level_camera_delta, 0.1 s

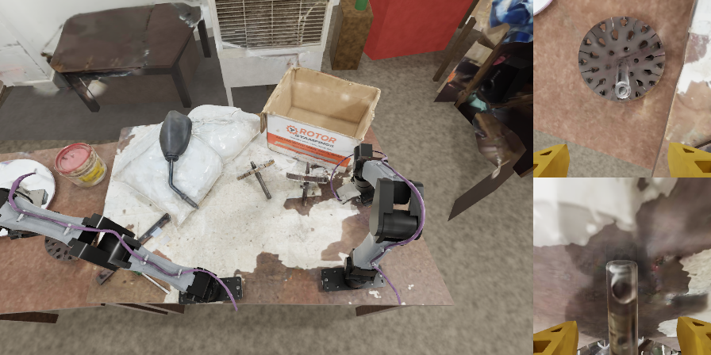R 348 935 461, 32 94 9, -30 1 95, 57. L -665 775 278, -29 94 18, 93 24 28, 56. Camera 976, -1 87 50, 100 2 0

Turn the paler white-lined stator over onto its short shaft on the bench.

R504513499500501502499 L500502499500500499499
